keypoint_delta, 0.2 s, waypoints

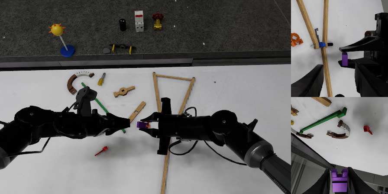R -3 551 205, -77 60 23, -9 25 -96, 18. L -68 516 199, 80 55 25, 60 -76 -26, 38. Camera 710, 0 88 48, 100 0 0

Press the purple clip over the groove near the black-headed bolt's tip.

R498504505496499487497488521 L500500500502497499497503501
